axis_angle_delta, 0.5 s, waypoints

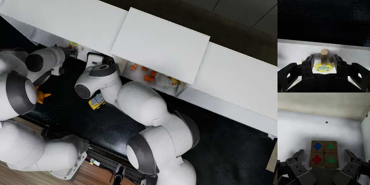R 499 266 120, 69 13 -71, 20 -98 1, 85. L 461 450 116, 50 7 -86, -15 99 0, 43. Camera 221 -42 1197, 16 7 -98, 40 -92 0

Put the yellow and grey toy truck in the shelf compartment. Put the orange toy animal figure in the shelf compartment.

right position: -8.7 -2.6 2.8; rotation: 0.36 0.87 -0.34 12.0
left position: -6.1 0.8 4.7; rotation: 0.09 0.20 0.98 14.8; gripper: 5.2
